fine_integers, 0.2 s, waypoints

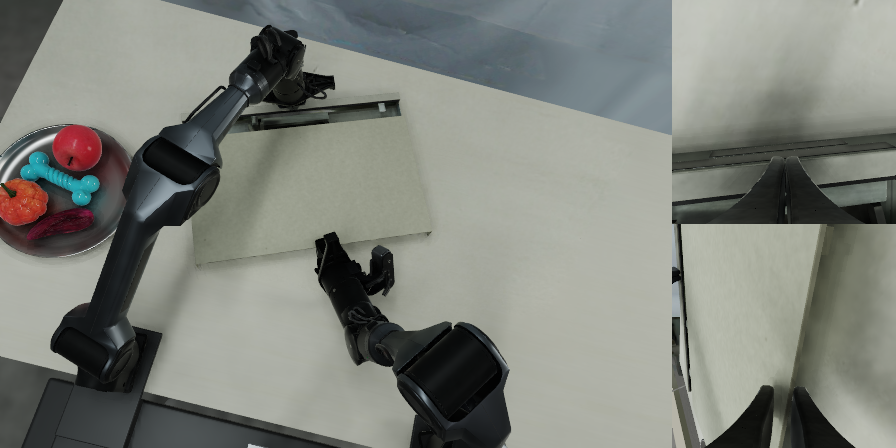R 275 9 45, 68 49 -54, -44 -31 -84, 9. L 531 147 55, 22 -5 -97, 40 -90 14, 0. Camera -1 6 953, 34 -1 -94, 28 -96 11
27464,865,4515,-19495,10050,-5463,883,53143,14706,5477,29520,6495,3174,0

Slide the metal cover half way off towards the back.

23203,-1329,3927,-19794,10083,-5393,0,51909,15017,2766,29872,6568,2132,0
